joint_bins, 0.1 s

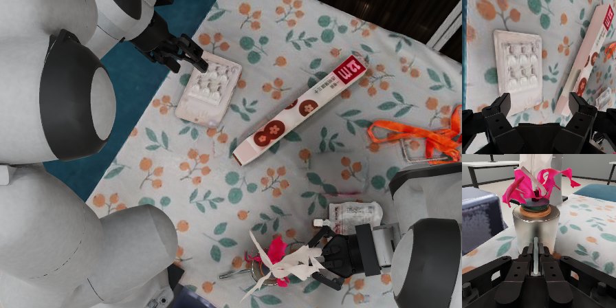R joints 28 25 -16 -152 65 102 136, 183 -28 44, -58 74 -34, 79 62 0, 5. L joints 54 9 -25 -140 -40 126 5, 415 357 111, 9 -60 -80, 13 -78 61, 75. Camera 55 52 1091, 24 13 -96, 49 -87 0

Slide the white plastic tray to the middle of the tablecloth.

128 128 128 128 128 128 128 0 124 129 133 129 128 129 130 224
